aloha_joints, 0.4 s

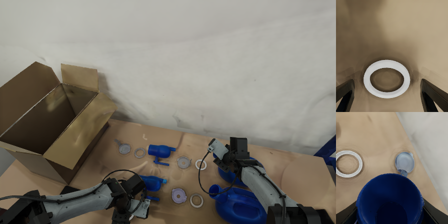R joints -1 85 50 -15 -7 -50, 385 -296 117, 64 11 -76, 63 -65 43, 52. L joints -48 93 48 -45 0 47, 170 123 23, 1 -1 -100, -100 9 -1, 82. Camera -42 -52 864, 69 0 -73, 0 -100 0
[-0.832, 1.622, 0.839, -0.779, -0.003, 0.825, 0.84, -0.014, 1.477, 0.866, -0.265, -0.116, -0.872, 0.53]

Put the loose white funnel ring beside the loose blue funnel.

[-0.829, 1.655, 0.825, -0.740, -0.001, 0.816, 0.83, -0.014, 1.477, 0.866, -0.265, -0.116, -0.872, 0.12]
